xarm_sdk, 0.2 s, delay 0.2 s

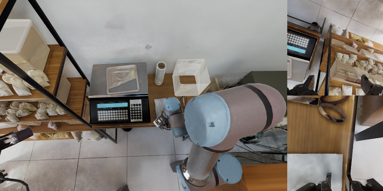R 342 -225 27, 0 -1 -100, -97 26 0, 30. L 381 365 536, 48 1 -88, 1 100 2, 87. Camera 144 19 1018, 40 -17 -90, -39 -92 0
right.set_servo_cartesian([341.9, -224.5, 27.3, 179.8, -0.5, -105.1])
right.set_gripper_position(288)
left.set_servo_cartesian([381.5, 364.6, 535.8, 179.0, 28.9, 179.2])
left.set_gripper_position(849)

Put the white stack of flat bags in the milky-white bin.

right.set_servo_cartesian([341.8, -224.8, 20.1, 179.8, -0.4, -105.1])
right.set_gripper_position(291)
